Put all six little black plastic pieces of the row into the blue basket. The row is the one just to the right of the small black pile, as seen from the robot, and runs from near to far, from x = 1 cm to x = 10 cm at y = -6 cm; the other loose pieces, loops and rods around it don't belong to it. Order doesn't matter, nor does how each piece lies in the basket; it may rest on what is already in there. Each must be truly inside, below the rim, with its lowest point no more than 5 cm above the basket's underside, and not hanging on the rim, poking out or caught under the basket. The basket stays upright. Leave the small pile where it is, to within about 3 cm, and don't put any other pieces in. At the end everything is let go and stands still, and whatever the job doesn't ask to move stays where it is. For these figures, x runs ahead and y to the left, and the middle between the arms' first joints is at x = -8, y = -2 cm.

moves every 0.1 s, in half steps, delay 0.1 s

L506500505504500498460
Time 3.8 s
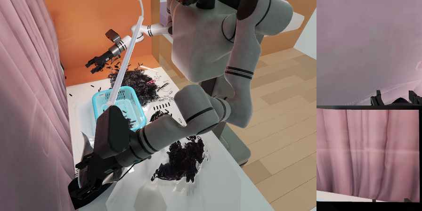C546 R409647456424530442439500580062e522605495 L449616294419558488487502599056e546597335

L514500511510498498460
L528496526519496492463
L540496540527496489481
L553498561536494481492
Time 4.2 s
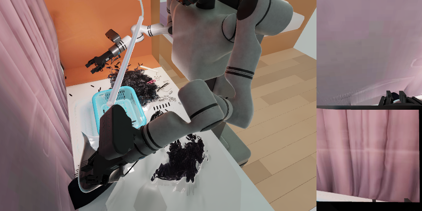C546 R409647456424530442439500580062e522605495 L456616302424565496482485597013e546596334

L565504579544490474500
L568512594544486469500
L566522603543482463500
L558534609542480462500
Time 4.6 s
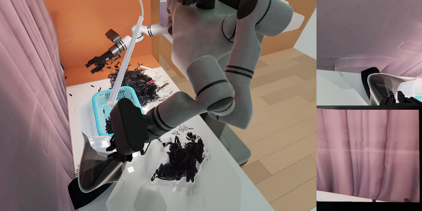C546 R409647456424530442439500580062e522605495 L469619319439579510466463586012e543594333

L551542611542478462500e485504516
L542548617542474462500e491512524
L540548613539470465500
L533550617539470465500
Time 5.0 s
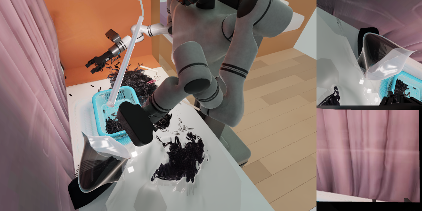C546 R409647456424530442439500580062e522605495 L479630345461588527433453558012e539597340

L528554624539468465500
L524554623538466463500
L524554625538464463500
L521554626538464463500e518528566
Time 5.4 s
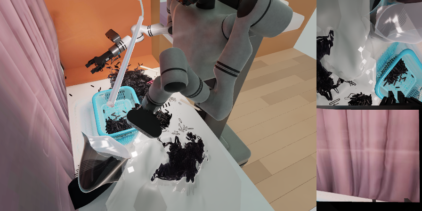C546 R409647456424530442439500580062e522605495 L484641370476587542410463524012e540602351

L519554629538464463500e539524537
L518552618532464467500
L515550608530466470500
L512544593524470473500
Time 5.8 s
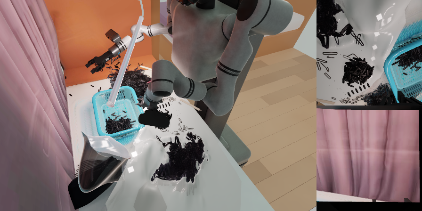C546 R409647456424530442439500580062e522605495 L488652394484581556401485493012e546606358

L509540577519474477500
L508532560514482483500
L505524548512486489500
L503516531508490494500
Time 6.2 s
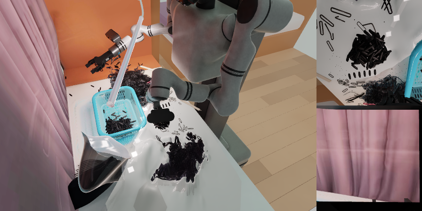C546 R409647456424530442439500580062e522605495 L489658406485577562402498479012e551607358

L503510518504494495500
L502506510e504498483
L500502503e502498481
L499502494
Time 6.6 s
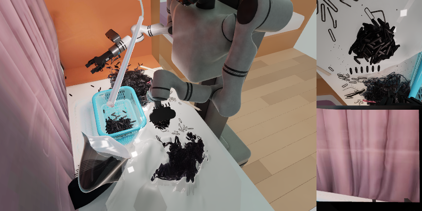C546 R409647456424530442439500580062e522605495 L490659408485577562403499478012e552607358

hold
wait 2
L502508510
L506518518
L512538533
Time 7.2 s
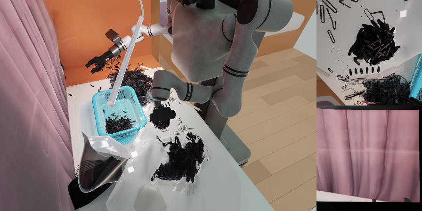C546 R409647456424530442439500580062e522605495 L490660410485577562402499478012e553607357

L516554544e523502501
L516556541e521502494
L513556526
L510540516
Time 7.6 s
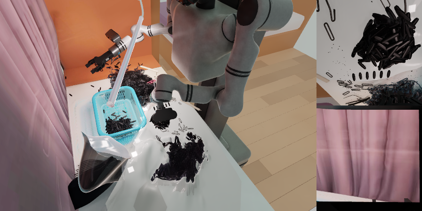C546 R409647456424530442439500580062e522605495 L493673418485577562402499478012e557608358

L506524512
L501510506e499496479
L502504501e499496476
L499502492
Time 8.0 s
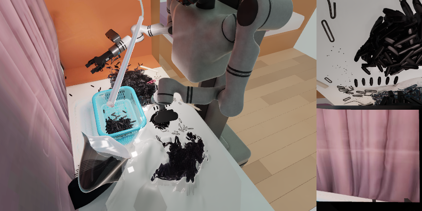C546 R409647456424530442439500580062e522605495 L494675420485577562403500477012e557608358

hold
hold
hold
L503504490
L505510478
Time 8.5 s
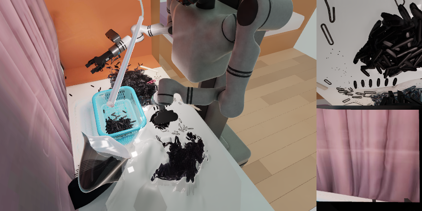C546 R409647456424530442439500580062e522605495 L494675418485577563402499478012e558607355

L506514477
L505512484e497490459
L503510490e494488454
L500510482
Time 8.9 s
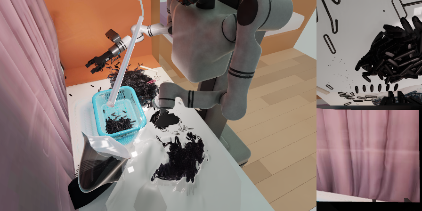C546 R409647456424530442439500580062e522605495 L495677416485576563403500478012e558607352

L500508487
L502506494
L501504496500498500495e492490472
L500504497500498500495e488486467
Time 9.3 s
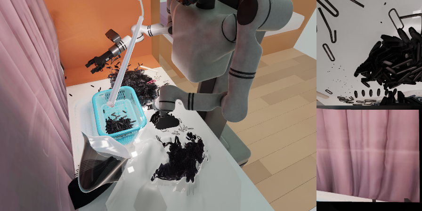C546 R409647456424530442439500580062e522605495 L495678415485576563403500477010e557605348

L498504490498500499495
L498502496498500499495
hold
hold
